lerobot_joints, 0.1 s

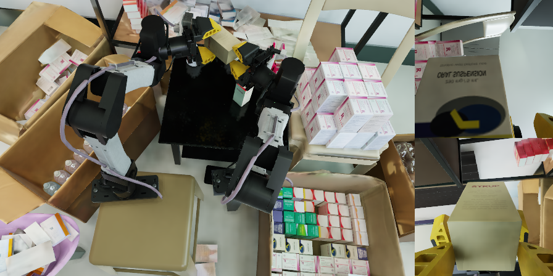R joints -26 57 22 30 -65 91, 294 -162 554, 78 63 -2, -7 5 -100, 50. L joints -23 96 52 43 57 -90, 343 -109 565, 18 -98 -1, 1 0 100, 80. Camera -245 -14 1202, 41 -7 -91, -9 -100 3
{"right_j1.pos": -26.5, "right_j2.pos": 56.7, "right_j3.pos": 21.8, "right_j4.pos": 30.5, "right_j5.pos": -64.8, "right_j6.pos": 91.1, "right_grip.pos": 54, "left_j1.pos": -23.0, "left_j2.pos": 96.1, "left_j3.pos": 52.2, "left_j4.pos": 43.3, "left_j5.pos": 56.9, "left_j6.pos": -90.4, "left_grip.pos": 86}

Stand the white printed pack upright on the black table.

{"right_j1.pos": -25.8, "right_j2.pos": 55.5, "right_j3.pos": 22.4, "right_j4.pos": 31.3, "right_j5.pos": -66.1, "right_j6.pos": 90.1, "right_grip.pos": 47, "left_j1.pos": -22.8, "left_j2.pos": 97.3, "left_j3.pos": 54.2, "left_j4.pos": 39.9, "left_j5.pos": 58.5, "left_j6.pos": -89.5, "left_grip.pos": 87}
